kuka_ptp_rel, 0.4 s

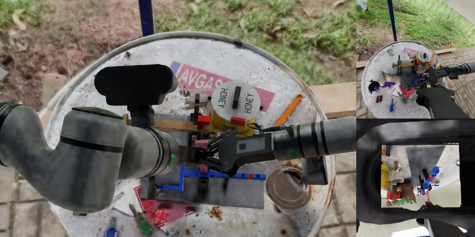R joints 41 110 -69 -66 -97 -95 -72, 359 3 123, 0 91 -42, -99 6 13, 6. L joints -88 -62 122 121 95 83 79, 320 26 214, 42 -27 -87, -16 -96 22, 20. Camera 12 29 846, 51 2 -86, 4 -100 0

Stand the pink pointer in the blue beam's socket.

R: PTP_REL {A1 -0.05, A2 -0.05, A3 -0.33, A4 0.71, A5 -0.04, A6 0.03, A7 -0.87}
R: GRIP(0.0)
L: GRIP(20.3)
